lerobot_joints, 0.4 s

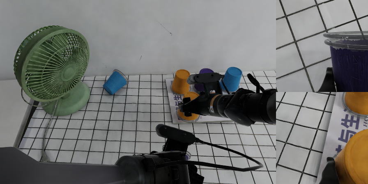R joints 21 106 -54 -32 -2 43, 417 -117 72, 62 28 -73, 26 -95 -14, 60. L joints -69 107 -64 30 38 -67, 217 -36 58, 38 -15 -91, -38 -93 0, 60. Camera 13 37 584, 67 2 -74, 0 -100 -3
{"right_j1.pos": 20.9, "right_j2.pos": 106.5, "right_j3.pos": -54.0, "right_j4.pos": -31.8, "right_j5.pos": -1.5, "right_j6.pos": 42.7, "right_grip.pos": 61, "left_j1.pos": -68.7, "left_j2.pos": 106.9, "left_j3.pos": -64.0, "left_j4.pos": 30.1, "left_j5.pos": 37.6, "left_j6.pos": -66.5, "left_grip.pos": 61}

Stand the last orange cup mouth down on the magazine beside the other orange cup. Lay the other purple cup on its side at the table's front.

{"right_j1.pos": 14.8, "right_j2.pos": 110.1, "right_j3.pos": -56.9, "right_j4.pos": -59.7, "right_j5.pos": -14.0, "right_j6.pos": 47.5, "right_grip.pos": 43, "left_j1.pos": -72.2, "left_j2.pos": 110.7, "left_j3.pos": -67.2, "left_j4.pos": 31.1, "left_j5.pos": 36.1, "left_j6.pos": -66.2, "left_grip.pos": 43}
